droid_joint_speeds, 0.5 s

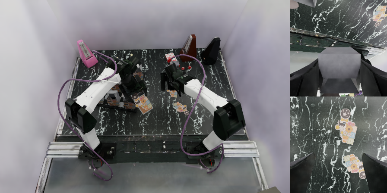R joints 31 93 72 -34 16 22, 358 -132 143, 62 3 -78, 7 -100 1, 88. L joints -35 102 105 -83 11 -65, 242 52 215, 2 -24 -97, 48 -85 22, 62. Camera -157 -3 956, 48 3 -88, 0 -100 -3

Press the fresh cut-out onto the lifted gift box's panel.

[-0.12, 0.32, -0.09, 0.28, 0.05, 0.11, 0.00, 0.02, -0.01, 0.16, 0.13, -0.31, 0.23, 0.35]
